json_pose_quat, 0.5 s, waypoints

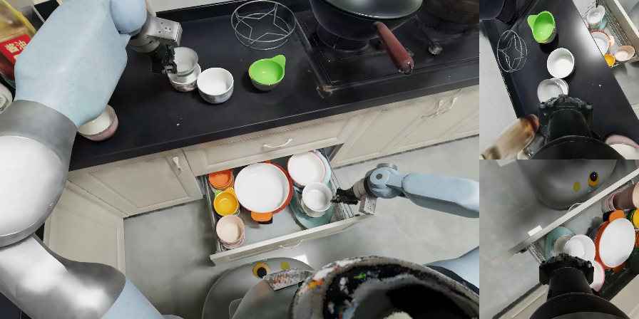R 319 -360 378, 15 19 -97, 52 82 24, 3. L 692 142 852, 37 -18 -91, -81 42 -41, 3. Camera 117 89 1379, 43 -10 -90, -24 -97 0
{"right": {"position": [0.319, -0.360, 0.378], "rotation": [0.046, 0.276, 0.953, 0.114], "gripper": 0.003}, "left": {"position": [0.692, 0.142, 0.852], "rotation": [0.113, -0.509, 0.835, -0.175], "gripper": 0.003}}

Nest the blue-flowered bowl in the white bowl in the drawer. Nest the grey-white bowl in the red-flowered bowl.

{"right": {"position": [0.317, -0.371, 0.310], "rotation": [0.045, 0.276, 0.954, 0.112], "gripper": 0.000}, "left": {"position": [0.691, 0.141, 0.823], "rotation": [0.110, -0.509, 0.837, -0.170], "gripper": 0.000}}
